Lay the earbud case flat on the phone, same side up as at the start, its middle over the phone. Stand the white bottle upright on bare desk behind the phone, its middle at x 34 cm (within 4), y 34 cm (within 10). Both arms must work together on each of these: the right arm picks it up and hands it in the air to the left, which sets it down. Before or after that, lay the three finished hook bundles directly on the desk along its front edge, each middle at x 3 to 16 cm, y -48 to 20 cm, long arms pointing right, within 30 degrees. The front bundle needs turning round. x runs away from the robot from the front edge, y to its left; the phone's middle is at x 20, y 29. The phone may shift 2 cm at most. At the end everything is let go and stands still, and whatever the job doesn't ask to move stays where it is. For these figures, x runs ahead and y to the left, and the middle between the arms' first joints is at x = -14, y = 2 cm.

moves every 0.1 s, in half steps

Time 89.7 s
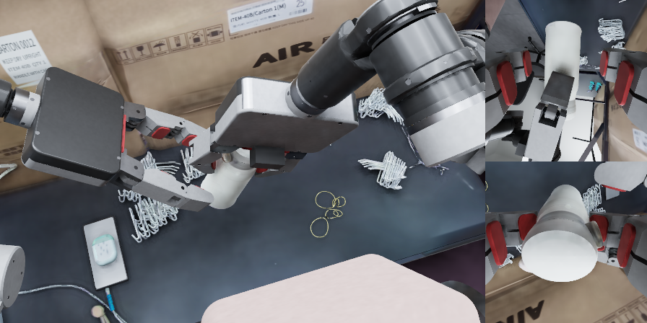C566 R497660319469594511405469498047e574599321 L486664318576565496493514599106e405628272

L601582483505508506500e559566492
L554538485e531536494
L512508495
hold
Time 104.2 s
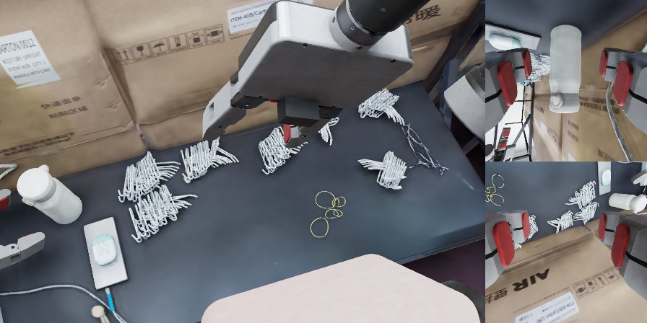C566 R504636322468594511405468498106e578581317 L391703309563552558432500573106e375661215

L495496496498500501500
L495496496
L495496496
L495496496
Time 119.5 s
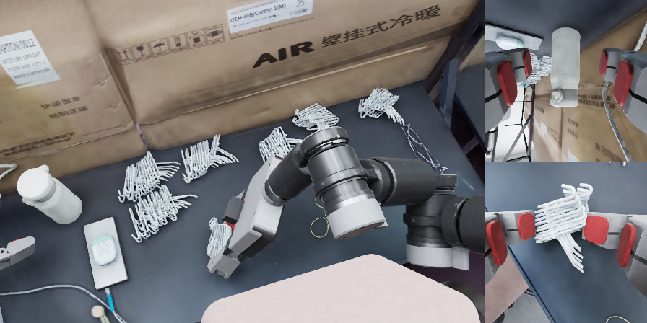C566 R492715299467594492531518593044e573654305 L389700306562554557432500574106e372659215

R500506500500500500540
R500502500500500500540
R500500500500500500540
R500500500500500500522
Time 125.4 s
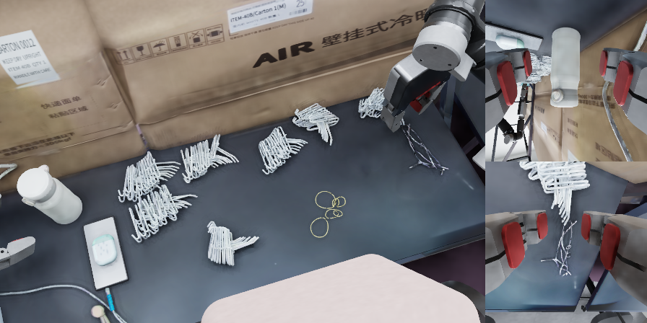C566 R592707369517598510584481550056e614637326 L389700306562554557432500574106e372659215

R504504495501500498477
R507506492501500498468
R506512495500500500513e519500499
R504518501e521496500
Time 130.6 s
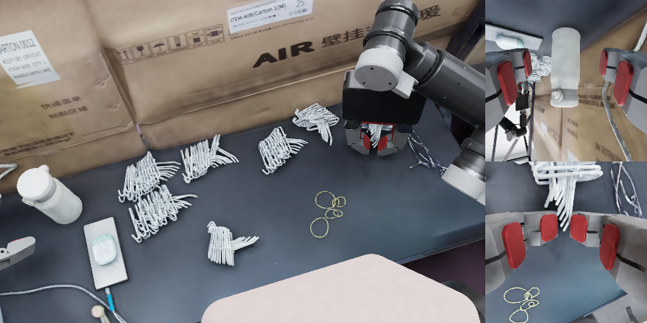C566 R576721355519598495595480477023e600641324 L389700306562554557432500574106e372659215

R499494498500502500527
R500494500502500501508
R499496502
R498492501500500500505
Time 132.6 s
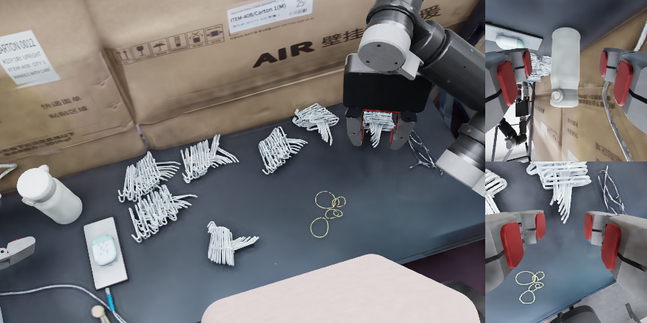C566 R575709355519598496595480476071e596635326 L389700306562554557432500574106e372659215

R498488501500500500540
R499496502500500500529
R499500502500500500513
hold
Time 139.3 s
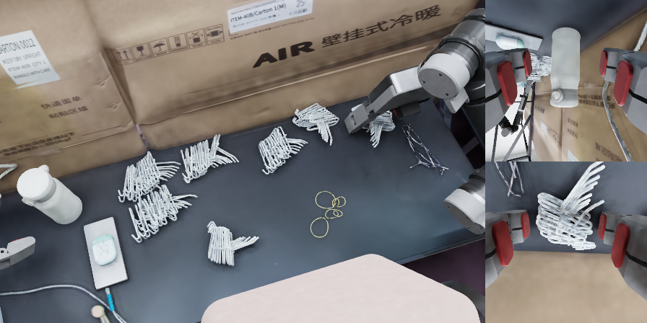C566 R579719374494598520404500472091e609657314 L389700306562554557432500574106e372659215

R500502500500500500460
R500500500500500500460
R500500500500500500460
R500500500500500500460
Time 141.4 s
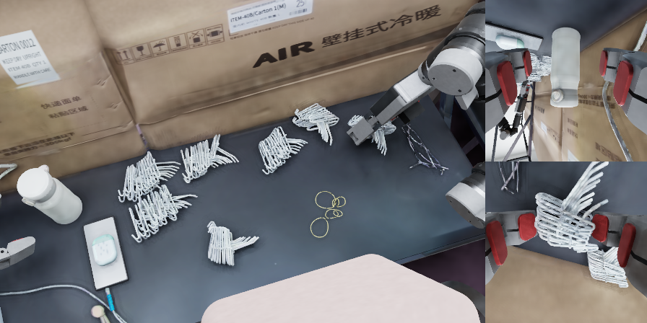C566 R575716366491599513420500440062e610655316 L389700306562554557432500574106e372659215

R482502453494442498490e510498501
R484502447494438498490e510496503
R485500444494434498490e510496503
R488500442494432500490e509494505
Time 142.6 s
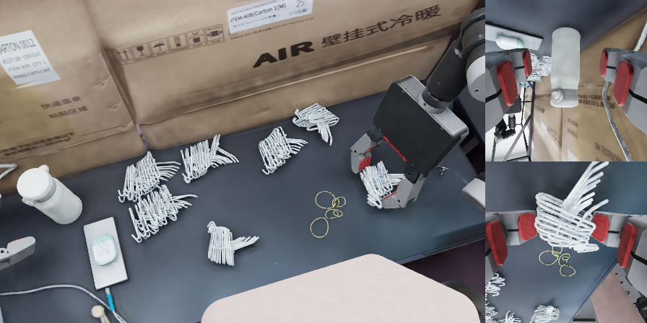C566 R572714329490598481554489416062e616652317 L389700306562554557432500574106e372659215

R510494457496452505490e508498502
R511494464496458505490e506498502
R510496472496466505490e506498502
R507496481497476503490e504498501
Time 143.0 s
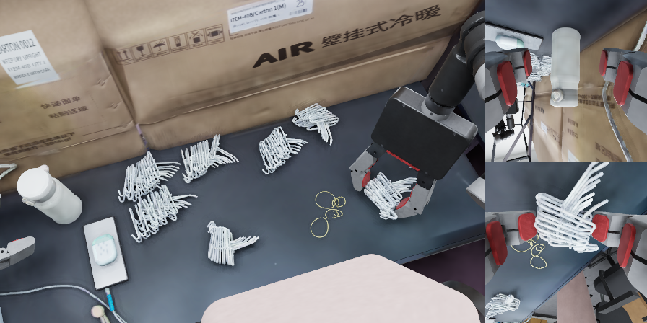C566 R574713322492597476576490435061e617652318 L389700306562554557432500574106e372659215

R503498488499486502490e502498501
R501500496e502500501
hold
hold
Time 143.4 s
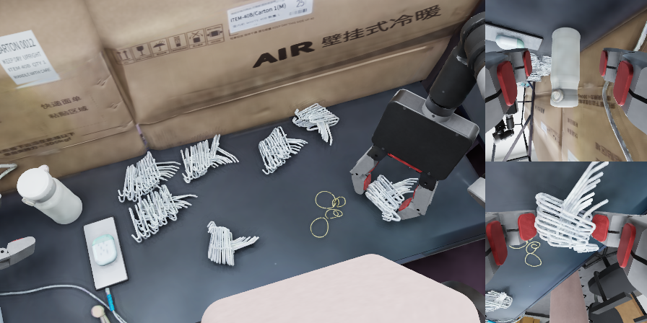C566 R575713322493597475578490438061e617652318 L389700306562554557432500574106e372659215

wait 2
R500508500
R500516500
R501516498
R502512499
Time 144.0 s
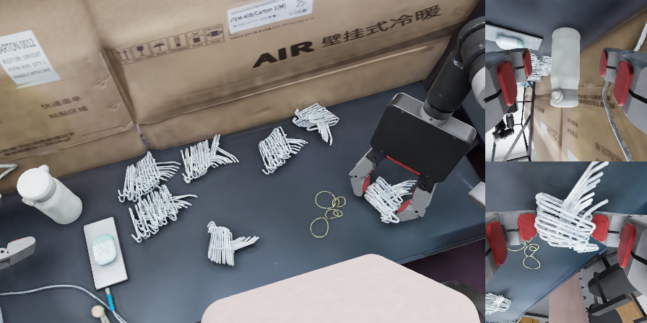C566 R575715321493597475578490439061e618653317 L389700306562554557432500574106e372659215

R500510500
R500508500
R501504498498500499540
R500500500498500499540
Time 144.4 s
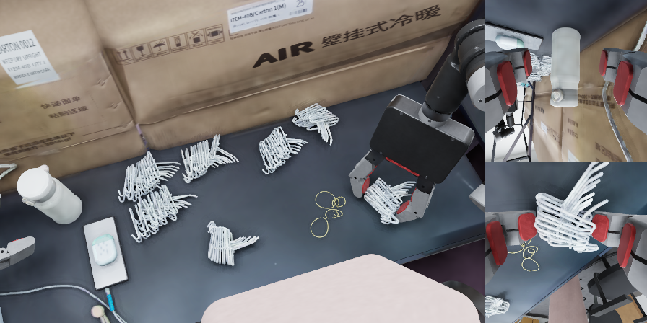C566 R575717321493597475578490439077e618654316 L389700306562554557432500574106e372659215

R500500500500500500540
hold
hold
R500500500500500500505
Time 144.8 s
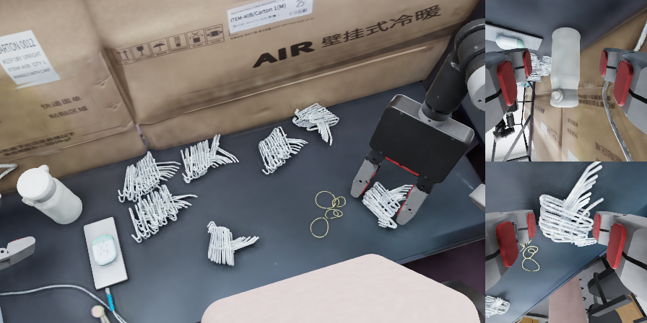C566 R575717321493597475579490439092e618654316 L389700306562554557432500574106e372659215

hold
hold
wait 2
R501492502
R501484504
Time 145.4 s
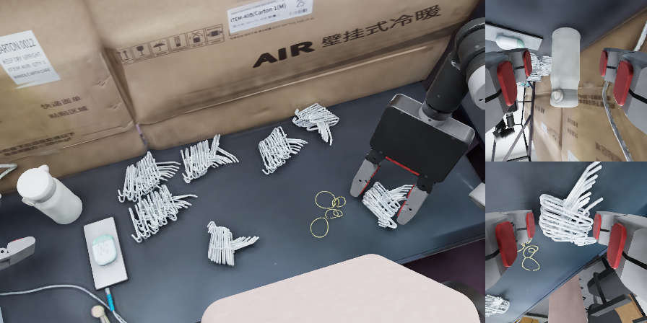C566 R575717321493597475579490439094e618653316 L389700306562554557432500574106e372659215

R500482506
R501488504
R501488504
R501484504
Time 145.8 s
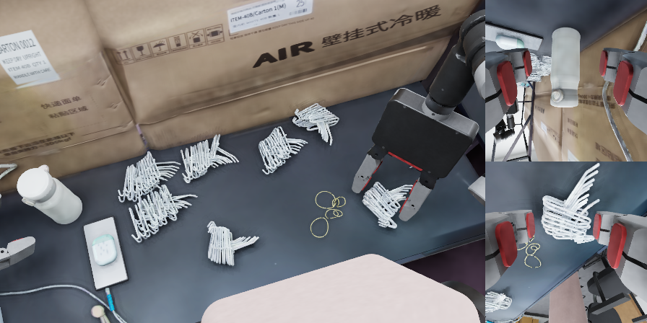C566 R575713323493597475579490439094e617651318 L389700306562554557432500574106e372659215

R501480504
R499486502
R499488504500500500513
R501484504500500500513
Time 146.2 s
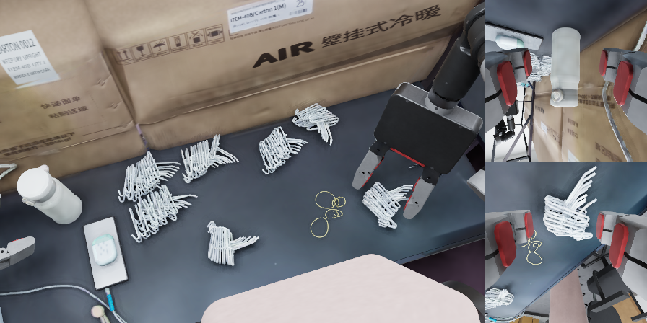C566 R575710323493597475579490439103e617649320 L389700306562554557432500574106e372659215

R502482507500500500505
R501488504
R499486504
R501484504e511480512
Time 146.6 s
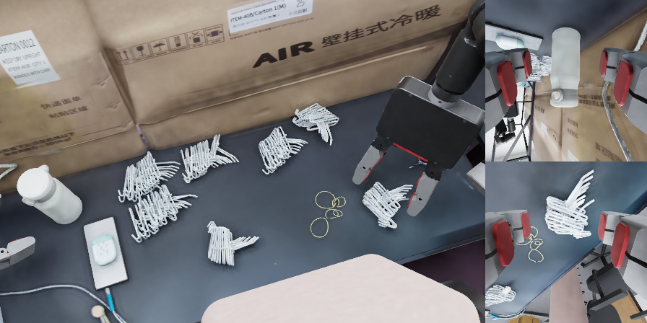C566 R575707324493597475579490439106e616647321 L389700306562554557432500574106e372659215

R501482504e513478512
R503488503
R501494502
hold
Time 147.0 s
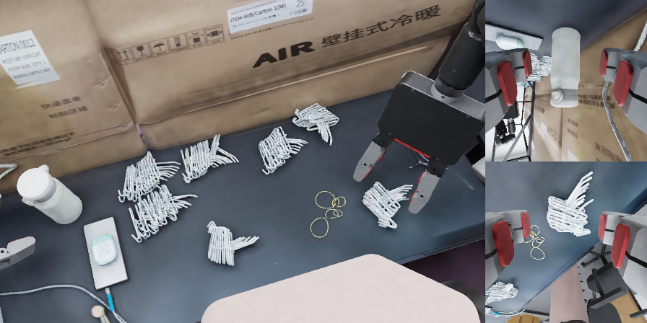C566 R575705325493597475579490439106e618644322 L389700306562554557432500574106e372659215

hold
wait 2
R494502507504496501500e498500501
R479508529512486501500e493494504
R460514557524472503500e485488510
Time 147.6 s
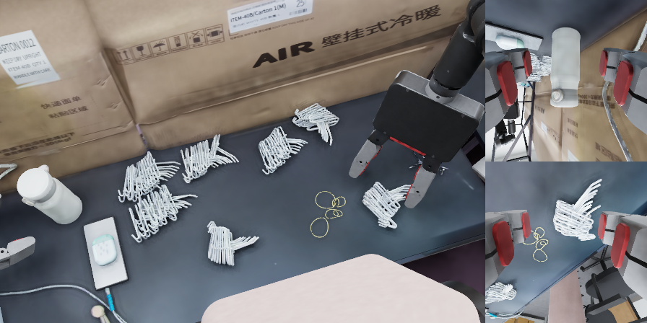C566 R574705327493597478581493442106e617643323 L389700306562554557432500574106e372659215

R444516578534462504500e480484513
R433512589539454503500e478482512
R426504591541448502500e473482513
R426496583539450501500e476484510
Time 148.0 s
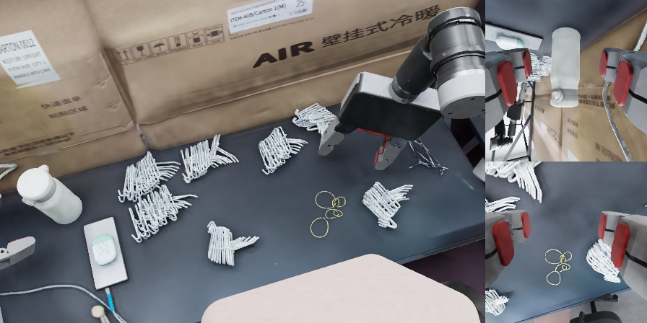C566 R560708346494600504596507473106e612640326 L389700306562554557432500574106e372659215

R437492561531458501500e481488507
R460492536519472499500e491492504
R483496514508490500500e498498501
R497500503
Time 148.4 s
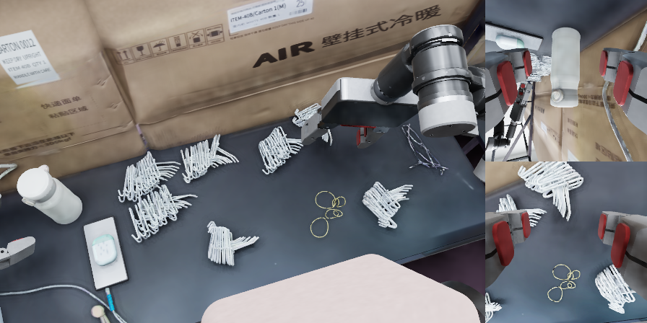C566 R551706354491598518599510495106e609638327 L389700306562554557432500574106e372659215

hold
hold
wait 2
R500500500500500500460
R500502500500500500460
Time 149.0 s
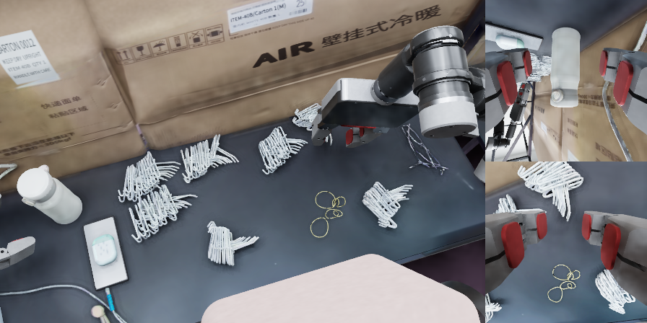C566 R551706354491598518599510495063e609639326 L389700306562554557432500574106e372659215

R501504498500502500478
R502506494500506500471e481524488
R501512498500504500513e479530486
R494518498
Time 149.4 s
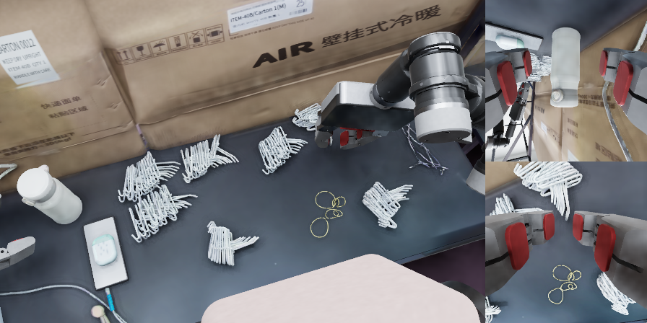C566 R551708354491598518599510493036e607642325 L389700306562554557432500574106e372659215

R498518501500500500506
R499518504
R499520504e491522489
R499520502e487524486
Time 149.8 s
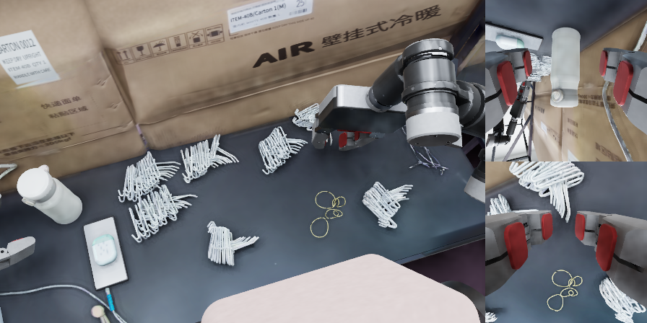C566 R550712355491598519599510493040e607645323 L389700306562554557432500574106e372659215

R496520501
R498520501
R499518502
R499518502
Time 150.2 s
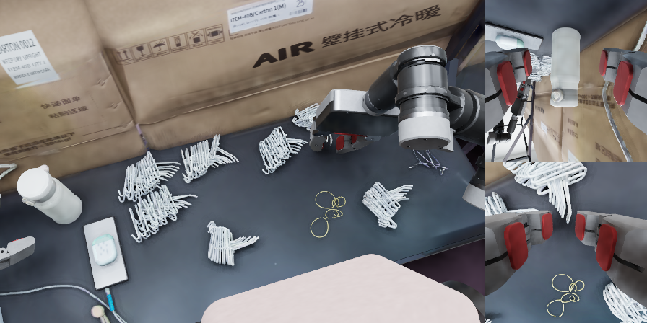C566 R550716355491598518599511492038e607648321 L389700306562554557432500574106e372659215

R499520504e489520486
R499520504e488522484
R498514499498500499491
R500508500498500499487
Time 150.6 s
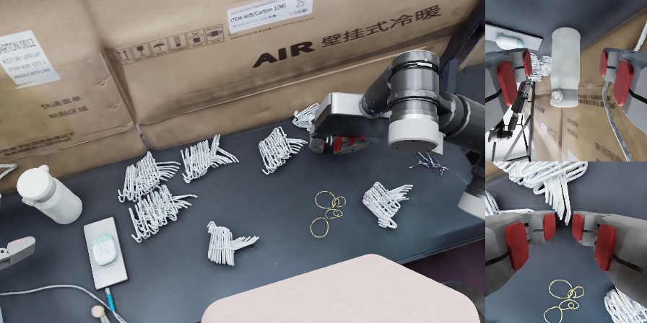C566 R550719356492598518599510492029e606651319 L389700306562554557432500574106e372659215

R500506500500500500489
R500506500500500500492
R500504500500500500505e491514489
R500502500e489514488
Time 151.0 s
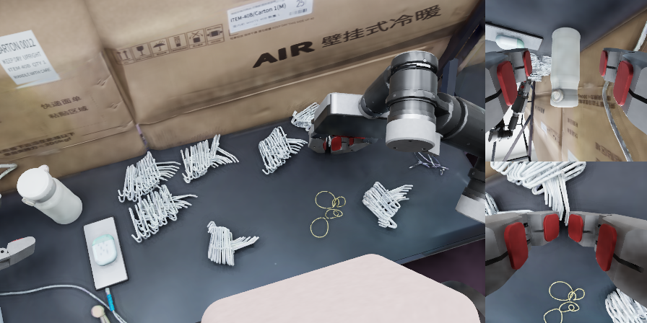C566 R550720356492598518599510493015e605652319 L389700306562554557432500574106e372659215

R497502497
hold
R505500497500504500500
R509500496500508500500
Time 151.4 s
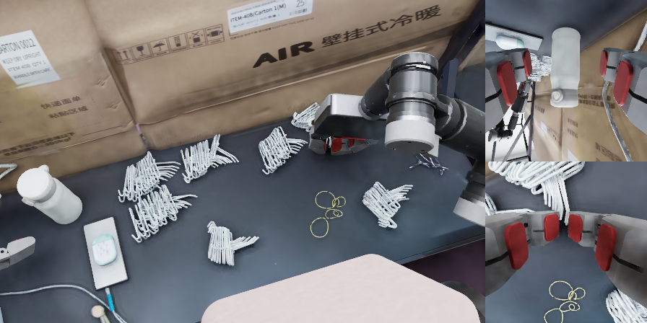C566 R550720355492598518599510490016e604653318 L389700306562554557432500574106e372659215

R511500497500510500500
R512500495500510500500
R510500495500508500500e493514488
R509500496500508500500e491514487
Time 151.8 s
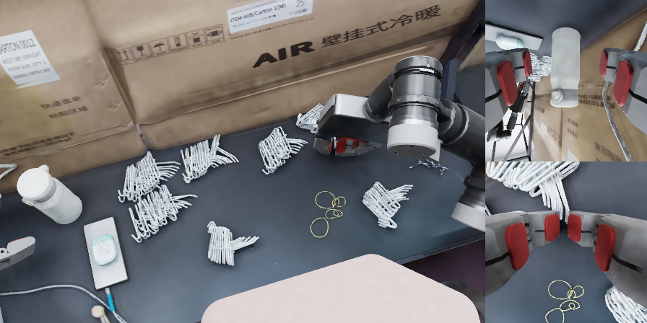C566 R553720355493598519598510484016e604655316 L389700306562554557432500574106e372659215

R508502494500508500500
R510502495500510500500
R510500495500510500500
R509500496500508500500
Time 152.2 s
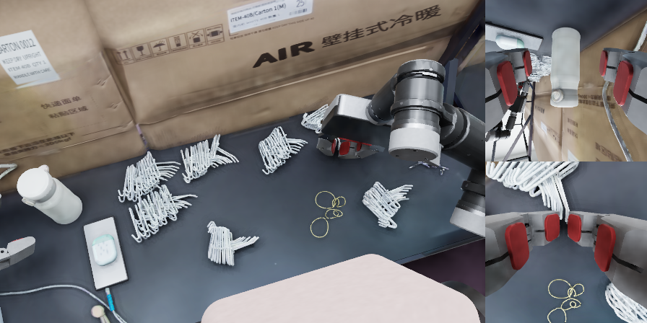C566 R555720354495598519597510477016e603657315 L389700306562554557432500574106e372659215

R511500497500508500500
R511500497500510500500
R509500496500510500500
R509500496499508502500
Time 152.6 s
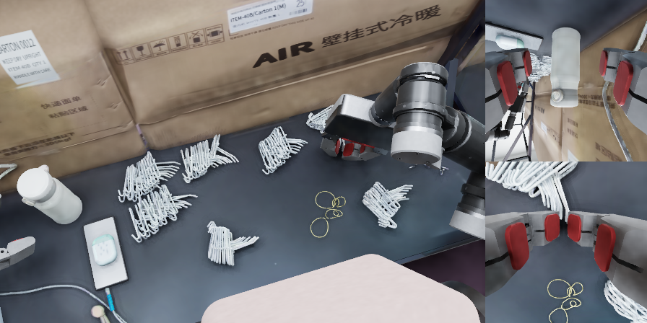C566 R557720353496598520595510471016e603658314 L389700306562554557432500574106e372659215

R507496498499504502527
R502492499500502500527e488502497
R500494500500500500510e487502496
R496496499
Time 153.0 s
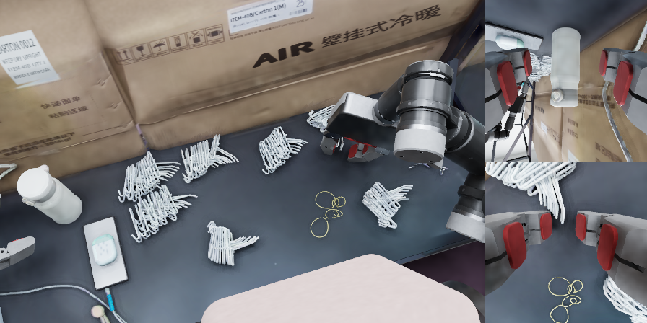C566 R558719353496598519595510469042e602658313 L389700306562554557432500574106e372659215

R501492498
R501484498
R499488498
R499488498
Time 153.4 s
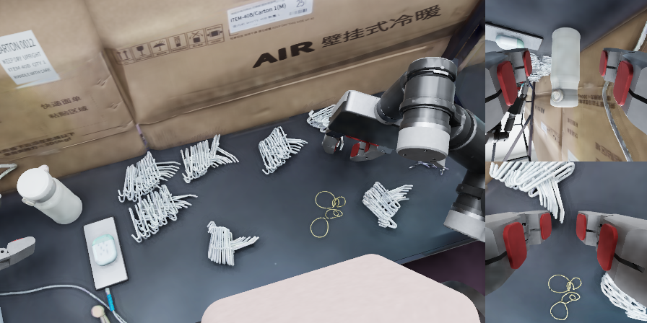C566 R558717352496598519595510469043e601657314 L389700306562554557432500574106e372659215

R501484496
R499488498
R499488498
R501484498
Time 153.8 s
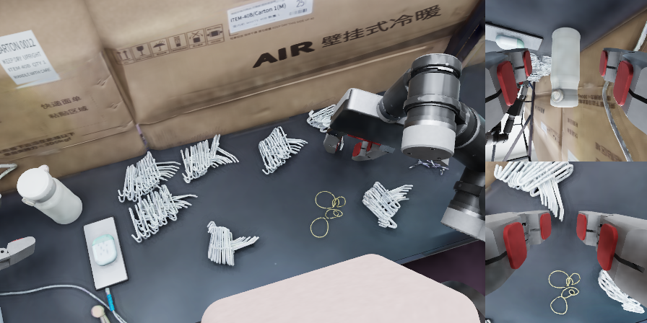C566 R558714352496598519595510469043e600656314 L389700306562554557432500574106e372659215

R500488500
R499488498
R499484496
R499488498
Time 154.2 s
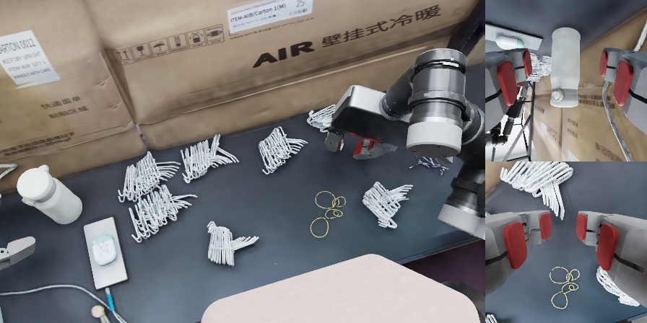C566 R558711351496598519595510469043e599655315 L389700306562554557432500574106e372659215

R501488498
R501484496
R499488498
R499486498500500500540
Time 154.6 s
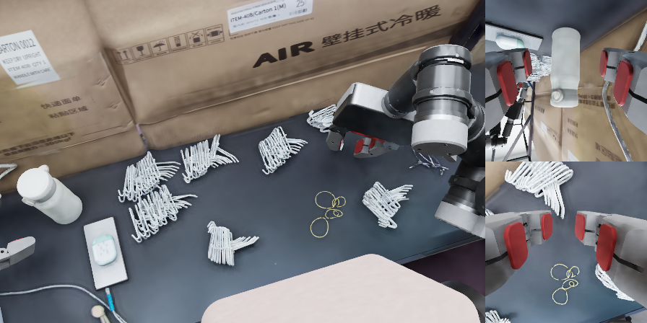C566 R558709351496598519595510469040e597654316 L389700306562554557432500574106e372659215

R501482498500502500540
R498488499500500500538
R498496499500500500525
R500500500500500500510
